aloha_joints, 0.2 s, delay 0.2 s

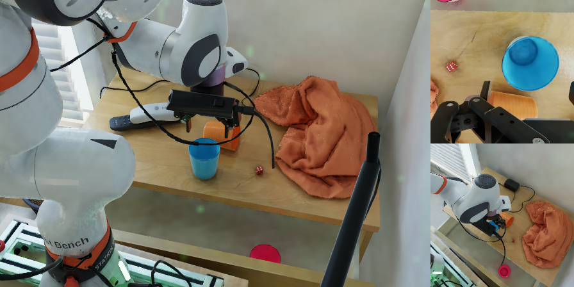R joints 13 -11 -34 -159 -11 150 -17, 367 -126 128, 2 -1 -100, -8 100 -1, 88. Camera -369 -380 876, 67 22 -71, 30 -95 0
[0.234, -0.195, -0.601, -2.768, -0.194, 2.624, -0.289, 0.99]

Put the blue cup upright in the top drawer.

[0.227, -0.243, -0.598, -2.796, -0.241, 2.591, -0.238, 1.00]
